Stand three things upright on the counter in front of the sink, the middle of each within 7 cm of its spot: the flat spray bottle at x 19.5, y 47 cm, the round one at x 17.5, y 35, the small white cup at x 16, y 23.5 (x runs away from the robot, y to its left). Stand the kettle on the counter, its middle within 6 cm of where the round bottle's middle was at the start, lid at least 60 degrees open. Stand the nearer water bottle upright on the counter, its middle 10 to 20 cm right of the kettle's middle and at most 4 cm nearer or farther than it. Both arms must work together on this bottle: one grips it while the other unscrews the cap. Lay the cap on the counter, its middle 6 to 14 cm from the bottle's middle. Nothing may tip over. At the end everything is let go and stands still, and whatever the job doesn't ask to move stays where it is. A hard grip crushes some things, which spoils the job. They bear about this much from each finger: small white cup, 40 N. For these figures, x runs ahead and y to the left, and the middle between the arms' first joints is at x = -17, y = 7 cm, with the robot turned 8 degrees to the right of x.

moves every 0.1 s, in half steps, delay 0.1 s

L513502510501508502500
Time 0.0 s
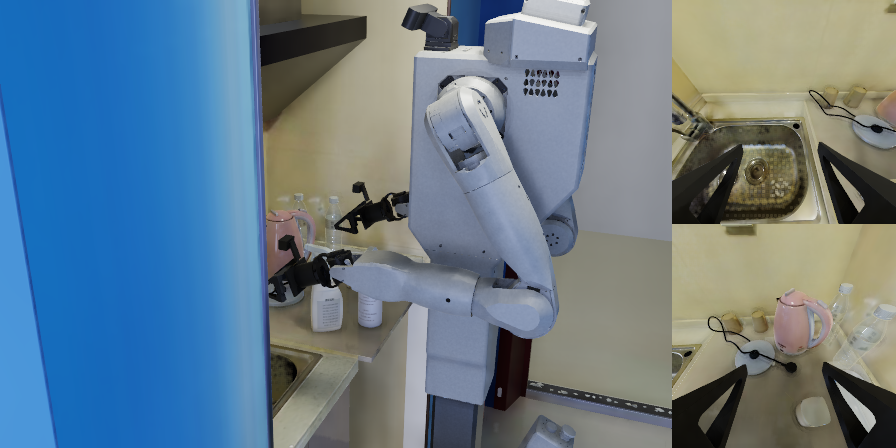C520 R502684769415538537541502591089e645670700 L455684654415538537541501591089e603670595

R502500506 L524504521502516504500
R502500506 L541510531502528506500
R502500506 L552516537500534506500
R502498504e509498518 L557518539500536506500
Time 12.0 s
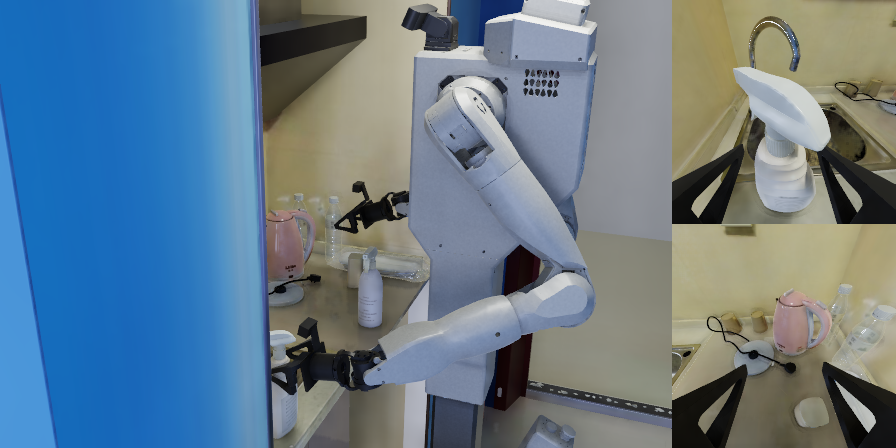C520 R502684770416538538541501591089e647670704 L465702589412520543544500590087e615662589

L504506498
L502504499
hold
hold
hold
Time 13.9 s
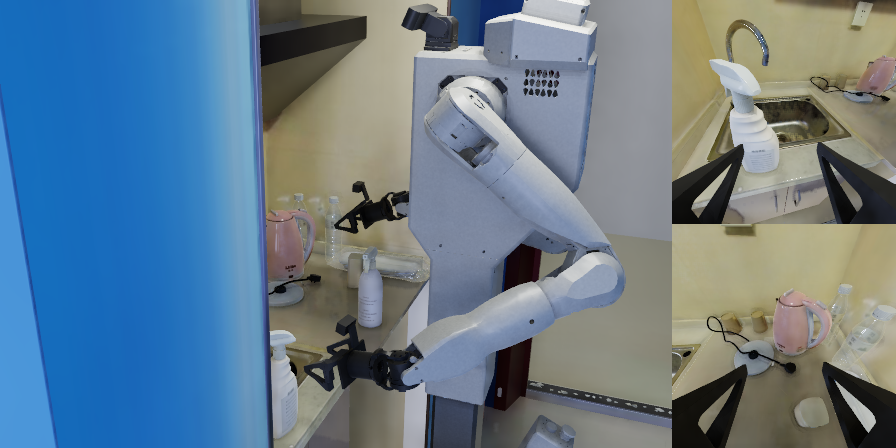C520 R502684770416538538541501591089e647670704 L488701596422522559560499580087e629652590

L510498573501524502500
L506498552503516501500
L506500547501516502500
L507498553500520504500e490508502
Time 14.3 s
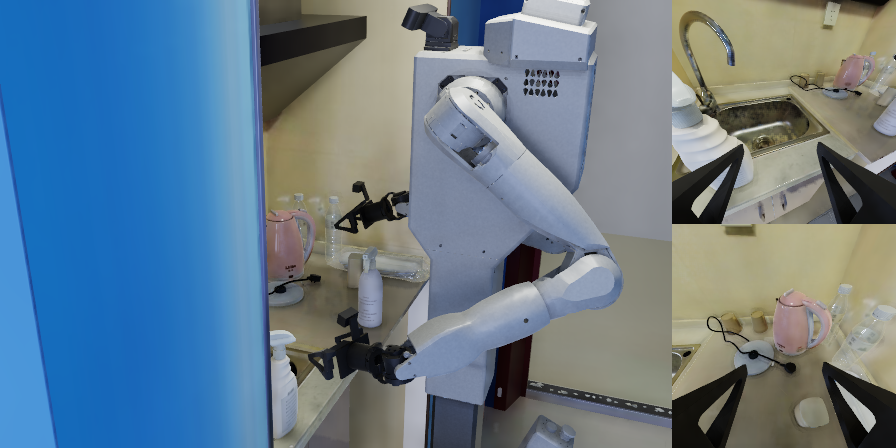C520 R502684770416538538541501591089e647670704 L490702606429521567568498573087e628652590

L512500573500526504500e487510501
L503496550502514504500
L504498546501514502500
L510500556499520503500
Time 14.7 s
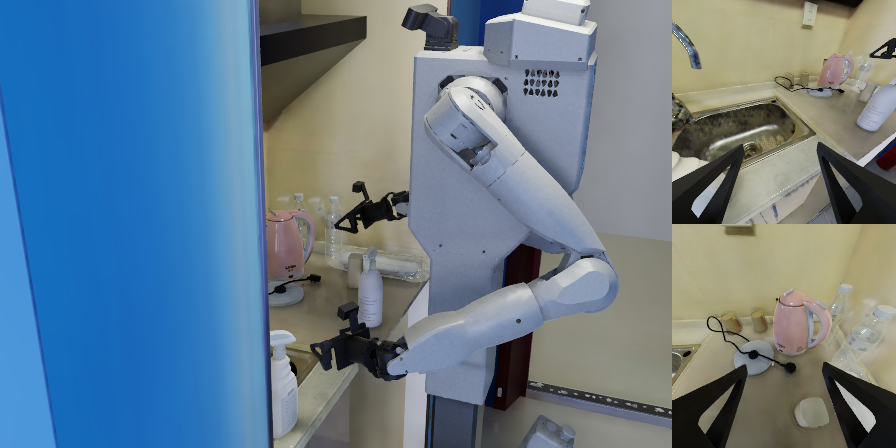C520 R502684770416538538541501591089e647670704 L492703619439520577578499562087e626654590

L514502572501526502500
L505498550501518502500
L504498542499516503500
L511502554499520503500e484514502
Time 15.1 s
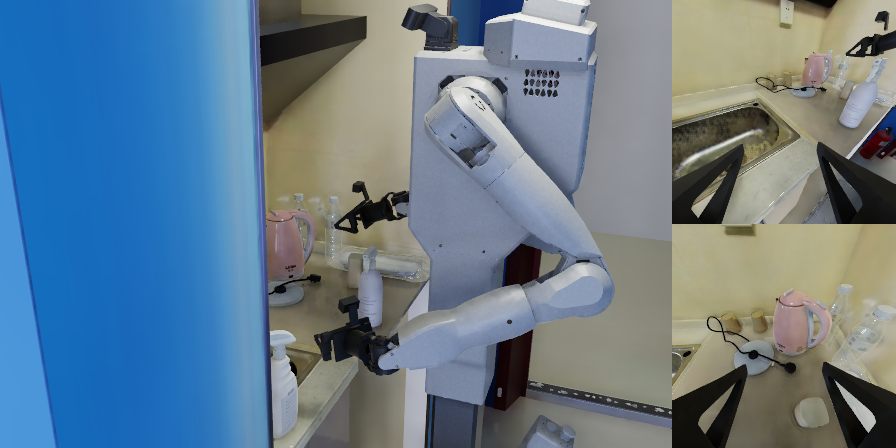C520 R502684770416538538541501591089e647670704 L494703628449520584585499552087e624655589

L515504574501526502500e478518505
L505498550503516503500
L505500543503514503500
L512506551501518502500
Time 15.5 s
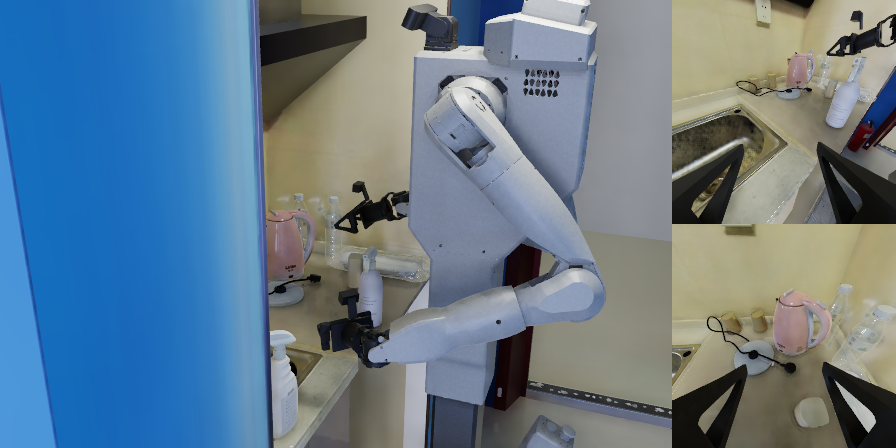C520 R502684770416538538541501591089e647670704 L498704641462519591592499539087e620658589

L522510569500526500500
L509500548501516502500
L506502541500514504500
L512508551499520503500
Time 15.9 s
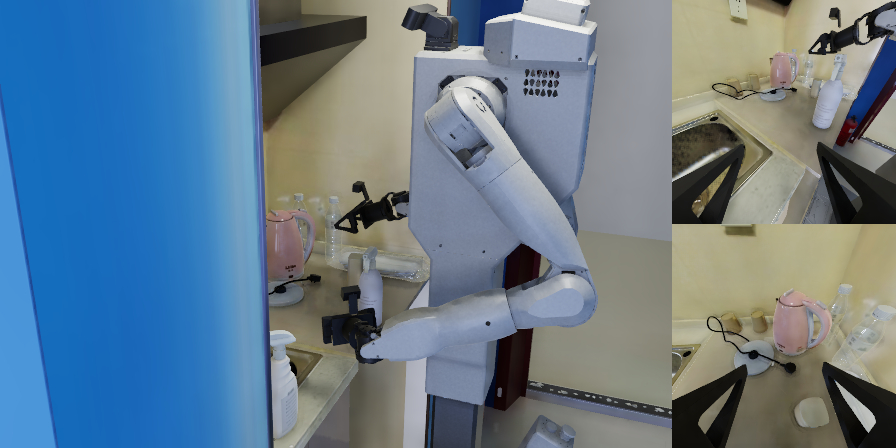C520 R502684770416538538541501591089e647670704 L501706652475519595597499526087e616661588

L522510569501526502500
L508502546503516501500e479516511
R508508503498498496500 L508504540501514502500
R516518507498496494500 L514510550501518502500
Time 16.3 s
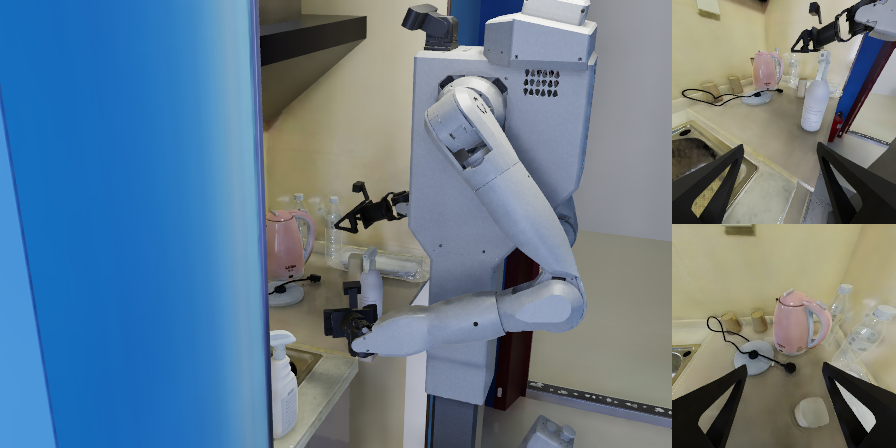C520 R502684770415539537540502591089e648670705 L505708663488519597599499512087e612664589

R521522509497494493500 L524514570503524501500
R517516510500498494500 L511504547503514501500
R524526512498496490500 L507504538502514504500
R532536515497492486500 L515512548499518503500
